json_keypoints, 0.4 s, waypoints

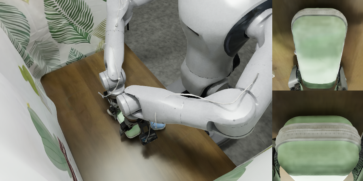R 427 -13 16, 0 27 -96, -100 3 0, 83. L 427 98 71, -1 -1 -100, 100 -1 -1, 119. Camera 587 410 873, -28 -50 -82, -87 50 -1
{"right": {"points": [426.3, -44.8, 132.0, 478.3, -14.1, 16.1, 375.1, -11.3, 16.6]}, "left": {"points": [428.0, 99.9, 191.4, 496.9, 97.4, 70.9, 357.4, 99.0, 71.9]}}

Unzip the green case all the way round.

{"right": {"points": [426.5, -45.4, 131.9, 467.0, -14.3, 16.1, 386.5, -12.2, 16.5]}, "left": {"points": [427.8, 105.5, 196.1, 496.4, 91.3, 76.0, 358.6, 119.4, 76.3]}}
